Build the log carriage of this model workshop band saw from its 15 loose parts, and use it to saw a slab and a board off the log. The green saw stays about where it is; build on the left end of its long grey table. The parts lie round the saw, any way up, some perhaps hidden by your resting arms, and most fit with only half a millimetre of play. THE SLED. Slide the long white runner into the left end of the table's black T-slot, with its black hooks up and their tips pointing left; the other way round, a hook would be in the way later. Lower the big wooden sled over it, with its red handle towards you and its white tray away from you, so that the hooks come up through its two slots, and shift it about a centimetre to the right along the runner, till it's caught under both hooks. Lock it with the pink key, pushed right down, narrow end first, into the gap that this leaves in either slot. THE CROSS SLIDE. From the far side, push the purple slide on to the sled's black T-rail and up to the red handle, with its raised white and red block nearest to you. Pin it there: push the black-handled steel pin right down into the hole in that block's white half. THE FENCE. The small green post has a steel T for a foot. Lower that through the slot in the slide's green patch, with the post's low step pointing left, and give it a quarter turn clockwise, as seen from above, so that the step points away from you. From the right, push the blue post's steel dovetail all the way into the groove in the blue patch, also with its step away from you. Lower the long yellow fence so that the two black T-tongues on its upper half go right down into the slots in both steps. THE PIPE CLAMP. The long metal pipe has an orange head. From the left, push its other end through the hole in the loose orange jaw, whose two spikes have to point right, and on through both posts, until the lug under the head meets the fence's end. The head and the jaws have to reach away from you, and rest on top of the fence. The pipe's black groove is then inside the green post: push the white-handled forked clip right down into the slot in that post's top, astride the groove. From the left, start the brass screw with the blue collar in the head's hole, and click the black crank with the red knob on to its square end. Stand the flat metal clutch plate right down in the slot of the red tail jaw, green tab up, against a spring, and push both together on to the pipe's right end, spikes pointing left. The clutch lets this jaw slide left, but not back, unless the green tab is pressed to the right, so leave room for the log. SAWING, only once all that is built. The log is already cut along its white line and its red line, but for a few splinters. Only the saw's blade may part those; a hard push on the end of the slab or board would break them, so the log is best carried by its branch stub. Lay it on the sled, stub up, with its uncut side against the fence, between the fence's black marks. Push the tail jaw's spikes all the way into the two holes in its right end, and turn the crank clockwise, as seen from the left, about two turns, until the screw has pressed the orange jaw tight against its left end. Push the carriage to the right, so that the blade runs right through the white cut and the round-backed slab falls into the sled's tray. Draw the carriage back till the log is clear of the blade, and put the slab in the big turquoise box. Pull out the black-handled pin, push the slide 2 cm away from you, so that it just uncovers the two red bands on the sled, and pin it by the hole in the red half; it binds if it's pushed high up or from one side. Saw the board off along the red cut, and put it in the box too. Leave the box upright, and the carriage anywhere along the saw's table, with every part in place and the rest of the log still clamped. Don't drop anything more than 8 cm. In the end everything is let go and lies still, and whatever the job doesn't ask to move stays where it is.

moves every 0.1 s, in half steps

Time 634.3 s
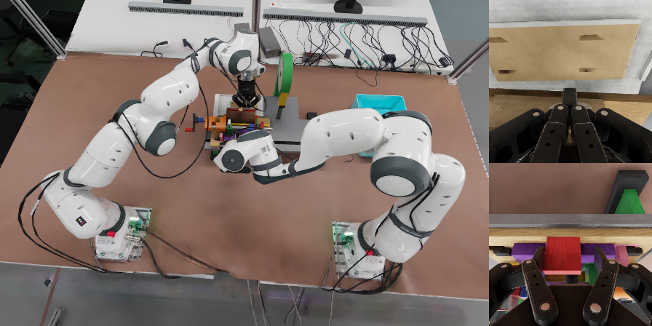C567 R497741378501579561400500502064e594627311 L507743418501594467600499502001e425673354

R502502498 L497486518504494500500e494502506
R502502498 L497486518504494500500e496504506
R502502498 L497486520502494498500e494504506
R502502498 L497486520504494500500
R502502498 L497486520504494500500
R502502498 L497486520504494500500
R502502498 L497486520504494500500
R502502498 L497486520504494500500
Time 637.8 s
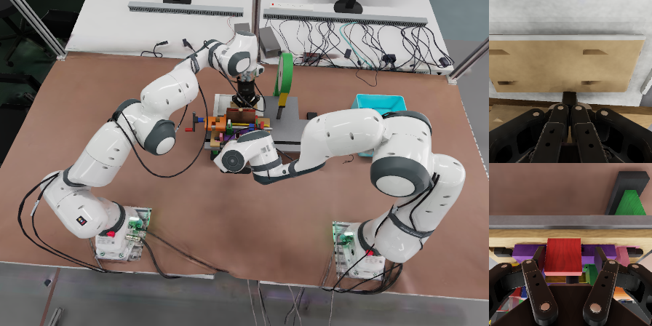C567 R497741378501579561400500503064e594627311 L506745420502595468600500506001e424673355

L499502518
L501506520e505572514
L503510516
L505510512
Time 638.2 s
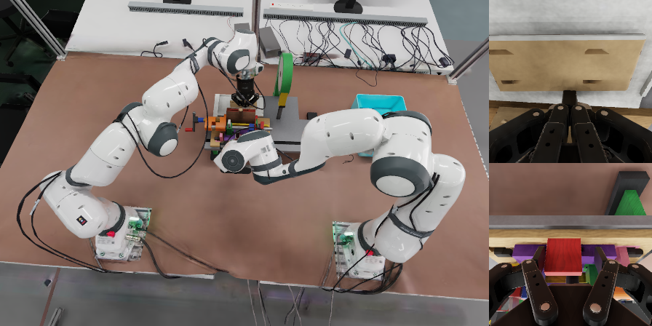C567 R497741378501579561400500503064e594627311 L506745422502595468600499505001e424679356

L504508508
L504506506e502520502
L502504504e500512502
hold
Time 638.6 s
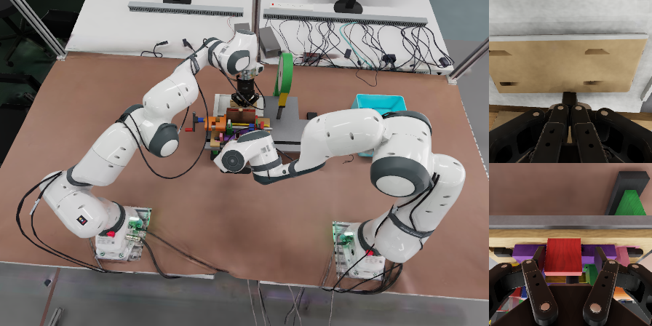C567 R497741378501579561400500503064e594627311 L506746423501595469600500505001e424681357

L504502502
L504502502
L504504502
L506504500
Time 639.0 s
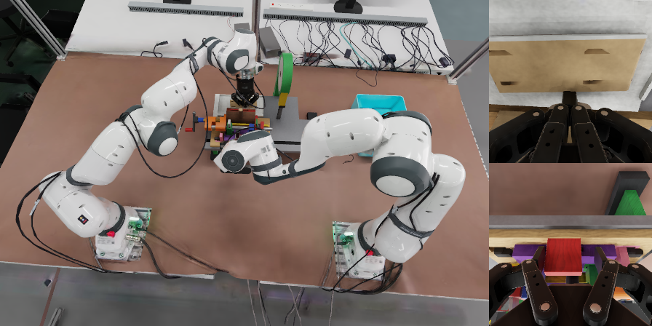C567 R497741378501579561400500503064e594627311 L506745423502595469600499505001e424682357

L504504500
L504504500e504504498
L502504500e504502498
L502502498
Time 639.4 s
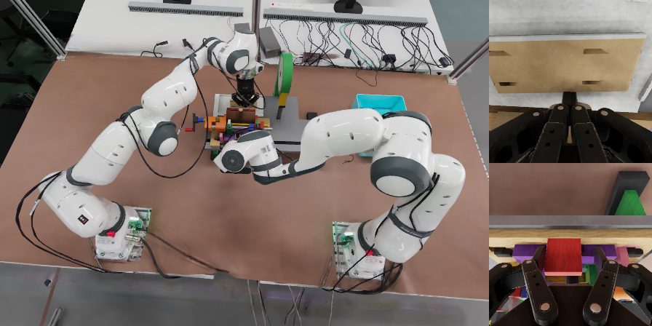C567 R497741378501579561400500503064e594627311 L506746423502595469600499505001e424682357

hold
L502502498
L502502498
R504500500 L502488498
R510500500 L504474496
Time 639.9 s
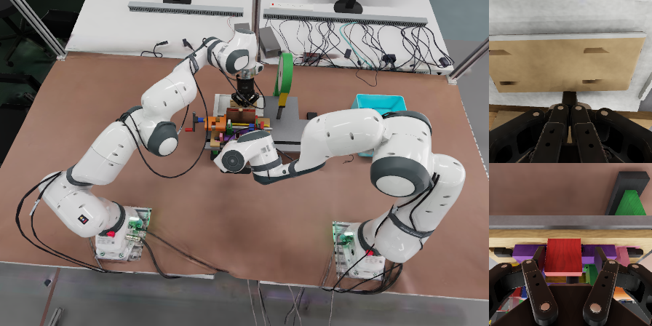C567 R497741378501579561400500503064e594627311 L506745423503595469600499505001e424682357

R514500499 L500452496
R516498499 L498436494
R514488493 L484426495502496502500
R507480488 L476426495502496504500
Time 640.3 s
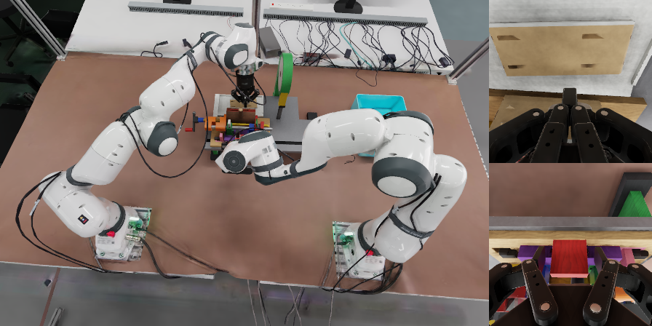C567 R499741378502579562400501503064e594627310 L506738423503595469600499506001e424681357

R503480488 L472436495502496504500
R501472478 L448430495504494504500e441310475
R500464468 L422424494506490506500e422274462
R500462462 L381412490508486508500e395234441
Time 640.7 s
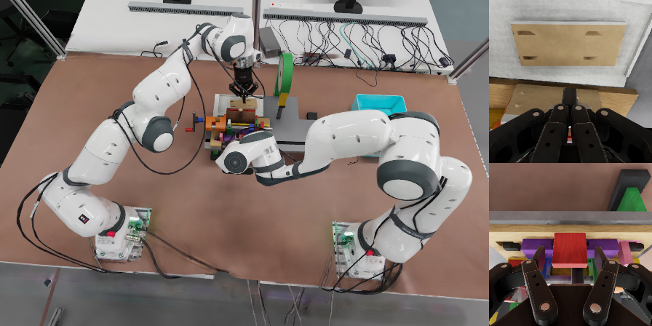C567 R499738376501578563400499502064e596625308 L504730425505596472600497509001e421672356

R502460458 L339396482509482512500e378222422
R506464462 L302390474509480514500e365230405
R508468468 L282394469511476513500e362256391
R510468469496500494500 L276408461511476511500
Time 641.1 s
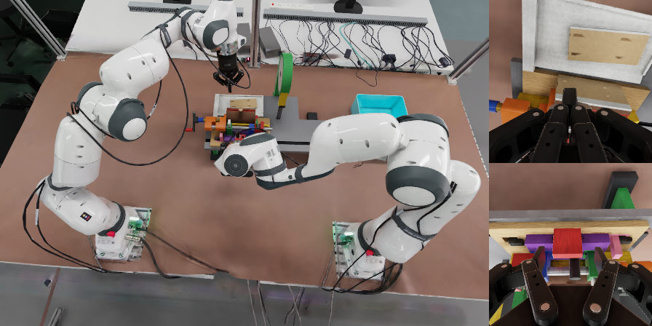C567 R498732372499578563400497502064e598622304 L485714428504598478598500517001e408645350

R508468470496500494500 L281428455510476509500
R509462472494504498500 L293450444510478507500
R509456476492510502500 L305464440510480505500
R511450489488516507514 L310478433510480505500
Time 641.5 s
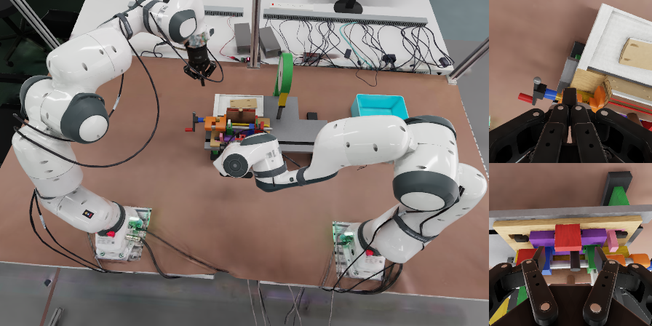C567 R498727369500579562400495506064e600621302 L458703426502599484596503529001e393625336

R512446505485520511514 L310482427512482503500
R512442533481528515513 L312490419512482501500
R511440560477534521500 L313496409512482501500
R511440592473544525500 L319506403512484499500
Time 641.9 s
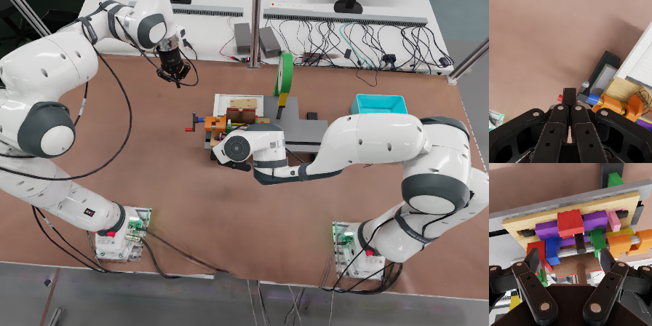C567 R501719373501583555403486522078e604619300 L434700419500599489592504539001e382615320

R508442614469552530500 L327512399514484499500
R506452628466558532500 L343520398514486497500
R501462634464562532500 L357524399512488497500
R495484636461562528500 L373524404512490495500
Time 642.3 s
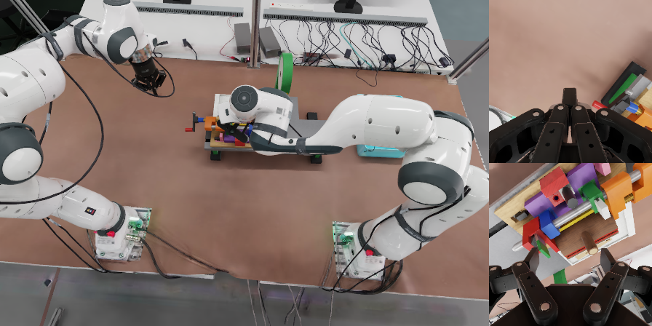C567 R506709391502590543418476552078e605620305 L413700409499600494588504547001e373611303

R489504637459564526500 L385524412510490496500
R485524635459564524500 L402522423510492496500
R483538633461566524500 L412522430510494496500
R482552629461566522500 L427520440508496496500
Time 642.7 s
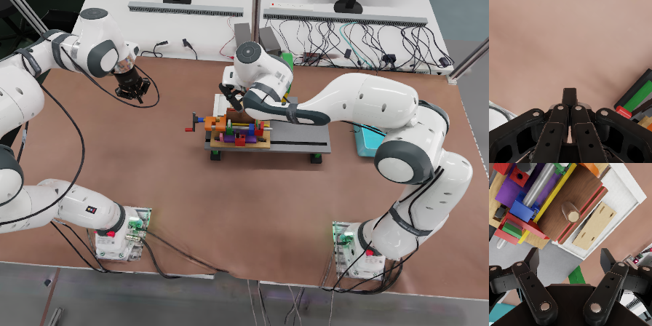C567 R509709411503596528443479580078e600629318 L400702401499600498586502552001e367611290

R484562625463566520500 L437520445506496496500
R484568613465562516500 L452518452506498494500
R481572601467558514500 L462518460504500494500
R478574581471552513500 L472516467504502494500
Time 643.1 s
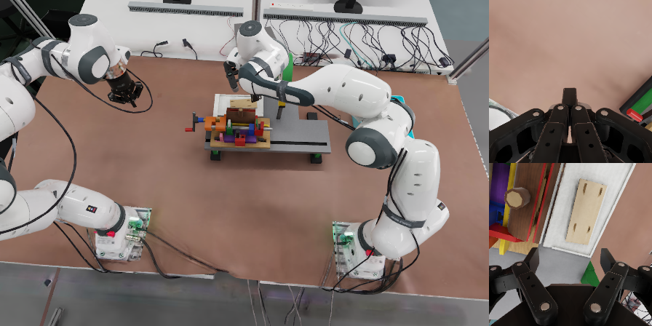C567 R511718426504599513473489596078e593644332 L395702398499600499584502554001e365612285

R477574565473546511500 L479516471504504494500
R476568545479536511500 L481514475504504494500
R475562529482528509500e456632542 L483514477504504494500
R475556515488516509500 L483512477502504494500
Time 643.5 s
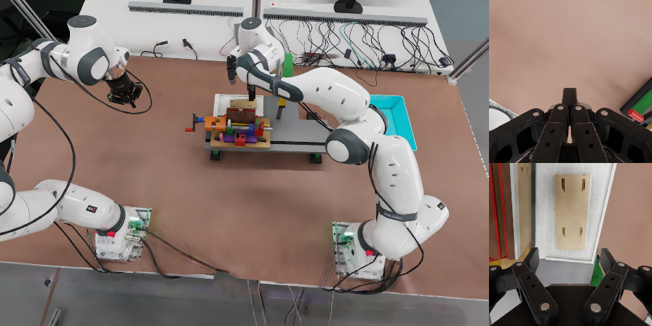C567 R511727434503600503492497600078e587660341 L395703397499600499584502554001e365612284

R478550505492508506500 L483512477502504494500
R482540499494504506500 L483512475502504494500
R486532499494502506500 L483512475502504496500
R486520501496502506500 L483512475502504496500
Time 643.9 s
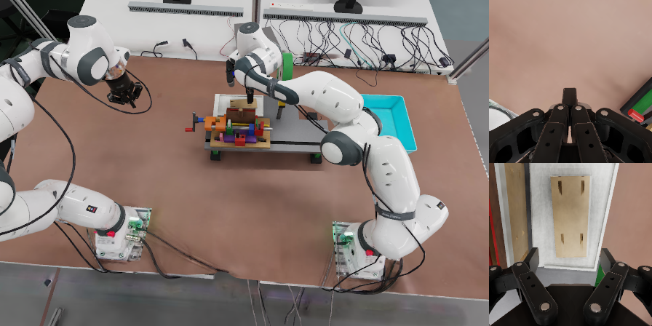C567 R510732434504600502494498600078e586665342 L394703398499600499584502554001e365612284

R488518503496502506500 L483512475502504494500
R488516503496502506500 L485512475502504494500
R488516503496500506500 L485512475502504494500
R488516503496500506500 L485512475502504494500
R486516501496500508500 L485512475502504494500
R486516501496500508500 L485512475502504494500
R488516501496500506500 L487512477502502494500
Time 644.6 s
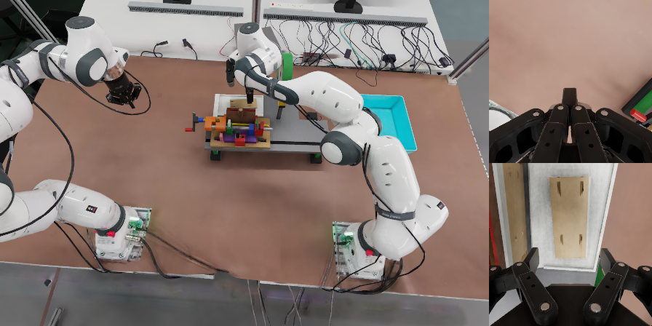C567 R510732434503600502494498600078e586665342 L393703397499600499585501553001e364612283

R490516500496500506500 L491510478
R490514500496500506500 L497508484
R490514500496500506500 L503506490
R490514500496500506500 L506506494
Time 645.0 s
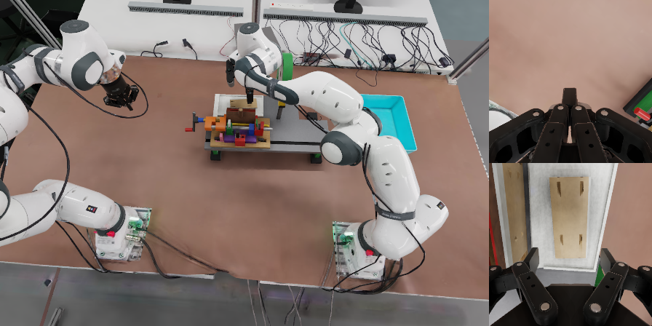C567 R509732434503600502494498600078e586665342 L392704395500600500585499553001e363613280

R490514500496500506500 L506506496
R490514500496500506500 L506506496
R492514500496500506500 L506504498
R494512502 L506502498
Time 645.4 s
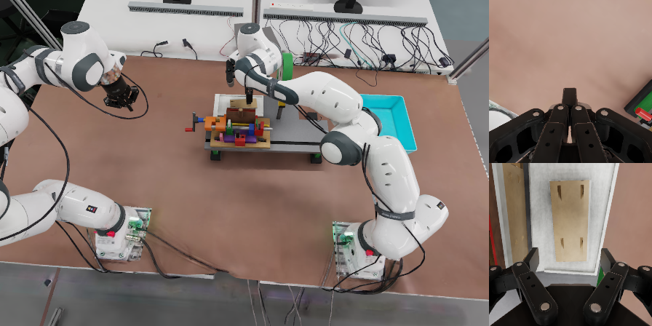C567 R508733434501600501495499600078e586665342 L392704395500600500585500553001e363613280

R498508502 L506500500
L506500500
L506500500
L506500500
L506500500
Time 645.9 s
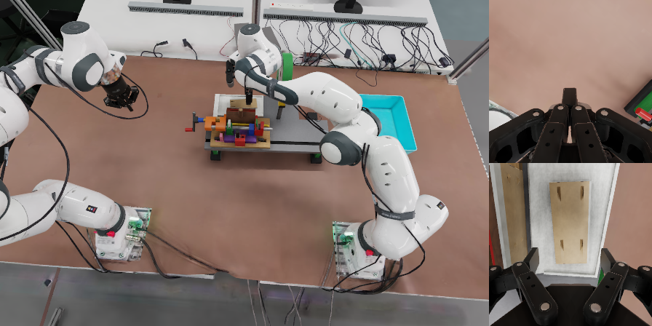C567 R508734434501600501495499600078e586666342 L392704395500600500585500553001e363613280

L506500500
L504500500
hold
hold
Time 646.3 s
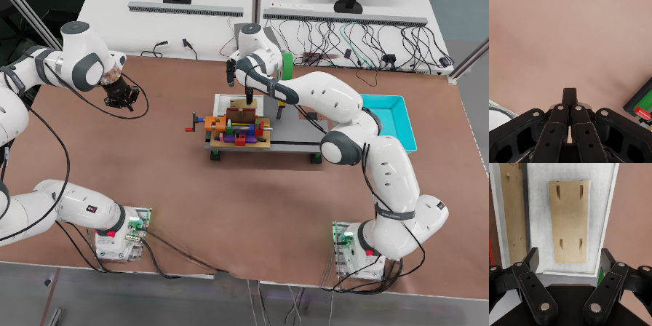C567 R509734434500600501495499600078e586666342 L392704394501600500585499553001e363613280

hold
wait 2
R496504498
R496508500
R496510500
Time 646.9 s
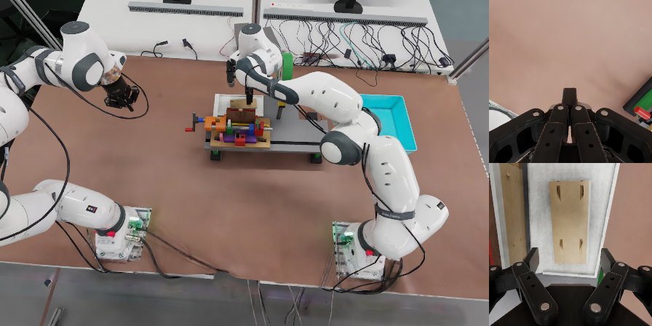C567 R508734434500600500494500600078e586666342 L392704394501600500585499553001e363613280

R496512502
R496512502
R496514502
R496518502
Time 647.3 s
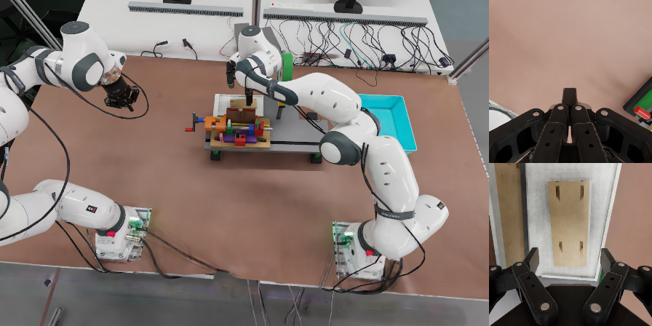C567 R508737434500600500494500600078e586667343 L392704394501600500585499553001e363613280

R498524500
R498530500
R500534500
R502534500
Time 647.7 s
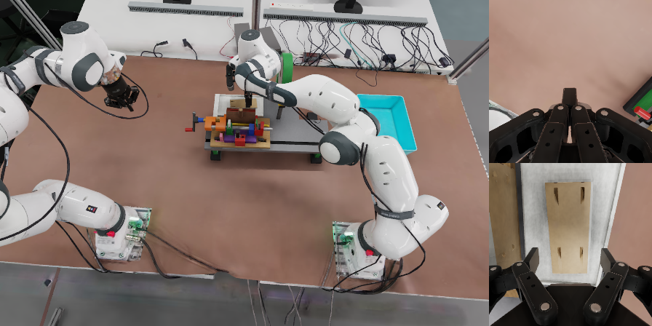C567 R508741434500600500494500600078e586668343 L392704394501600500585499553001e363613280

R504534500
R504524500
R504520500
R504516500
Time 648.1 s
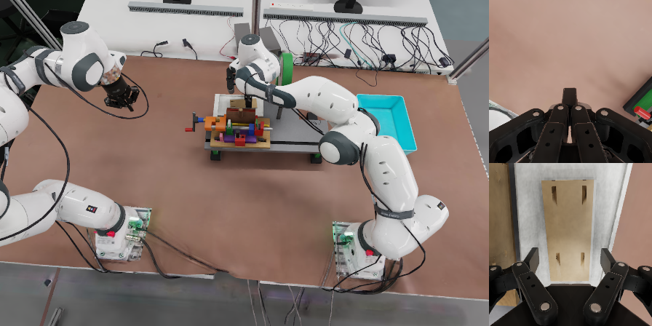C567 R508745434500600500494500600078e586668343 L392704394501600500585499553001e363613280

R504516500
R504516500
R504518500
R504516500
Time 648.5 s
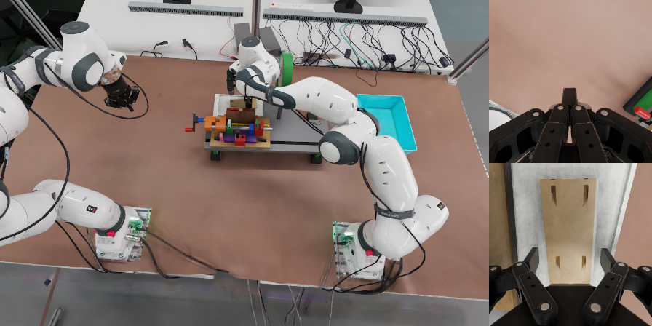C567 R508748434500600500494500600078e586668343 L392704394501600500585499553001e363613280

R504514502
R504510502
R504506502
R504502502
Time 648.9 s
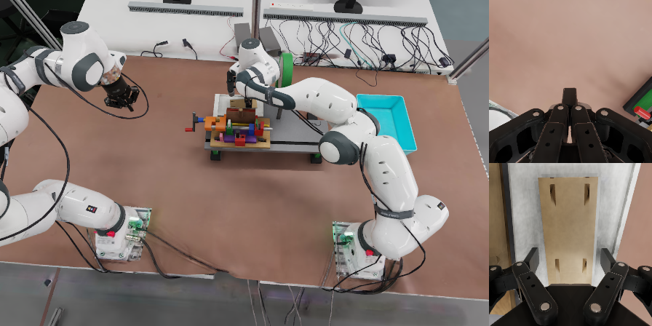C567 R508749434500600500494500600078e586669344 L392704394501600500585499553001e363613280

hold
hold
hold
Re498500498
R504498502e498500498
R504498502e498500498
R504498502e498500498
R502498502
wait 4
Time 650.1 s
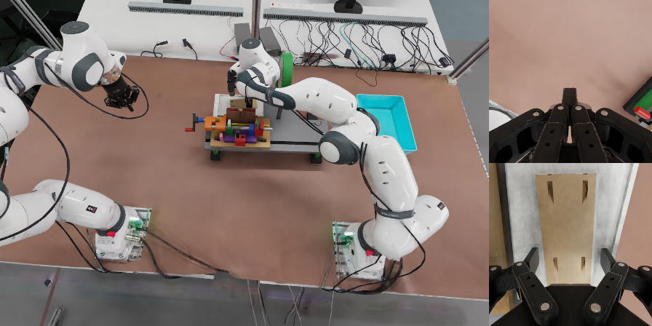C567 R508749435500600500494500600078e586669344 L392704394501600500585499553001e363613280

R500498500502500498460
R498498498502500498460
R498496498500500498460
R500500500500500498460
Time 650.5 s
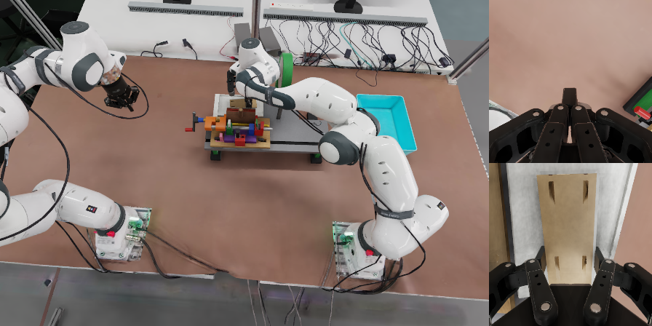C567 R508749435500600501494499600059e586668343 L392704394501600500585499553001e363613280

R502502500500502498460
R500502500500502500460
R500502500500502500460
hold
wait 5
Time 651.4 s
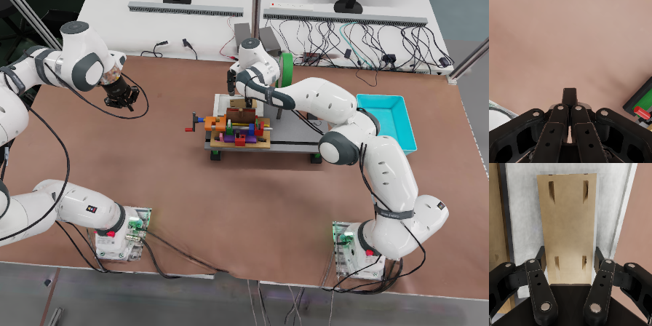C567 R508749435500600501494499600059e586668343 L392704395501600500585499553001e363613280

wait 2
R500486500
R500470498
R500442496
R500416494
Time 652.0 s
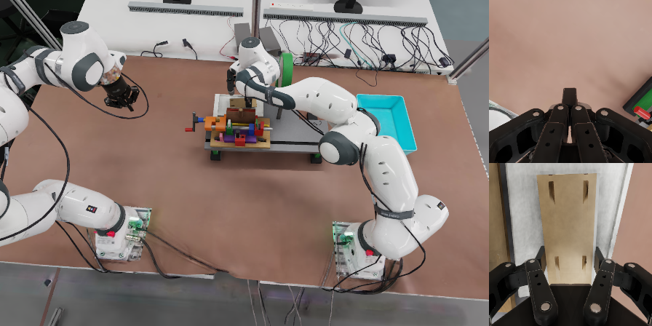C567 R508747435500600502495498600059e586667343 L392704395501600500585499553001e363613280

R503390476
R504374460
R506360430
R509352405496500496490
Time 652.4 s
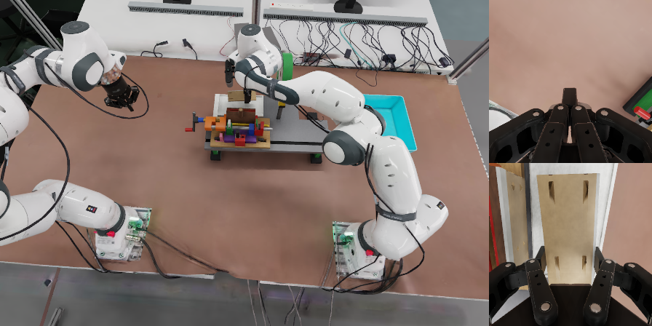C567 R506730432498600503495497600059e587660340 L392704395501600500585499553001e363613280

R514352381494500496490
R519352365494500494490
R523360359494500494490
R527368358494500494490
